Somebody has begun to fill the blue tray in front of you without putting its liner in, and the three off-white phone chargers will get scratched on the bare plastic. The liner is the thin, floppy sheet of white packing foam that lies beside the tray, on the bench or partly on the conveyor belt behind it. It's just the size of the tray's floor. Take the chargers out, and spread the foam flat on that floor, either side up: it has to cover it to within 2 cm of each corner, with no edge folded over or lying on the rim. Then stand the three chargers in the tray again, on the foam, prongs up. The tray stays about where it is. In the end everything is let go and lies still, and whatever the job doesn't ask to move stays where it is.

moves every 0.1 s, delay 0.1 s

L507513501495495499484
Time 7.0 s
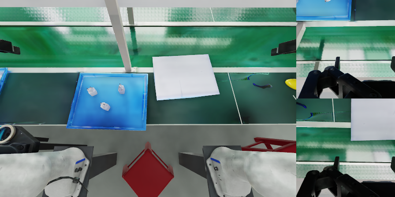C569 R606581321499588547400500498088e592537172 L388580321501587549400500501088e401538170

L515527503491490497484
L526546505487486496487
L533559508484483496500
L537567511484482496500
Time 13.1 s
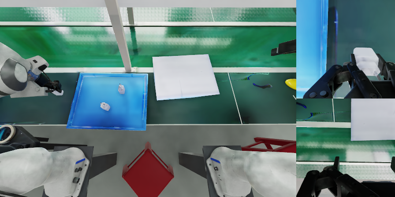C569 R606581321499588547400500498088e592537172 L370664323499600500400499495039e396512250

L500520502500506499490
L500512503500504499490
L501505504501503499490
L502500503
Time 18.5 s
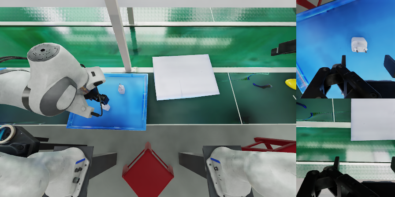C569 R606581321499588547400500498088e592537172 L438648303500600500406500533069e404511216

L499563503500502501500
L499563501
L500557501
L501544502
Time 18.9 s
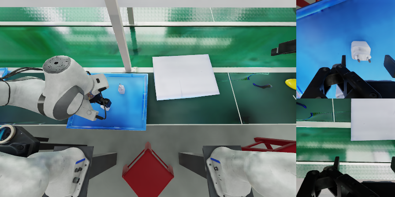C569 R606581321499588547400500498088e592537172 L437661303500600501406499534069e408510230

L502533503
L503523505
L503516505
L503511505
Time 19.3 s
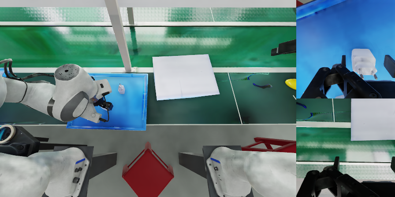C569 R606581321499588547400500498088e592537172 L436669303499600499406499535069e411511244

L503508505
L503507504501500499460
L503506504501500499460
L503506504501500499460
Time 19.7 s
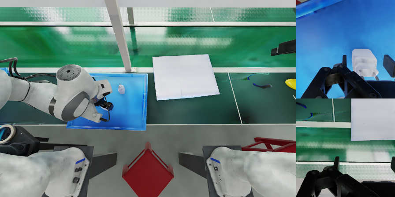C569 R606581321499588547400500498088e592537172 L437671303499600499406499535062e411511247

L502506504501500499460
L502505504502500499460
L502505502501500499461
L502505501501500499461
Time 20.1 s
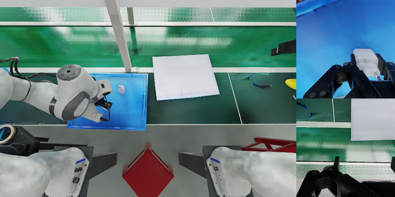C569 R606581321499588547400500498088e592537172 L437671304499600499406499535039e411512247

L501505500500500499461
L501505500
L501505499
L500489500
L499473500
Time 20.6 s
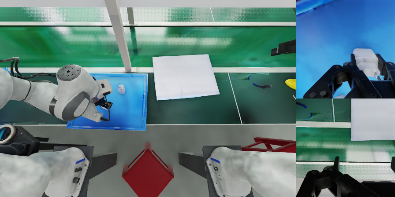C569 R606581321499588547400500498088e592537172 L437671304499600500406499535039e411511246

L483457500500499499490
L467444500501498500490
L445452500502496500490
L429466497502494500490
